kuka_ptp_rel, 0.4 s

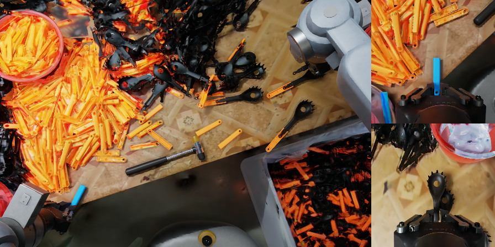R joints 11 76 -51 39 144 0 79, 683 -237 46, 15 -31 -94, -88 -48 2, 12. L joints -70 -32 150 -115 -107 24 -11, 316 364 22, 10 -4 -99, -42 -91 -1, 12. Camera 407 82 736, 17 0 -99, 1 -100 0

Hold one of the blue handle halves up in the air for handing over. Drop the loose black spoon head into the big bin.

R: PTP_REL {A1 -1.37, A2 -19.51, A3 -1.92, A4 31.11, A5 2.36, A6 10.22, A7 5.61}
R: GRIP(0.0)
L: PTP_REL {A1 -8.11, A2 -2.40, A3 2.69, A4 -4.68, A5 -3.49, A6 2.30, A7 -0.24}
L: GRIP(0.0)
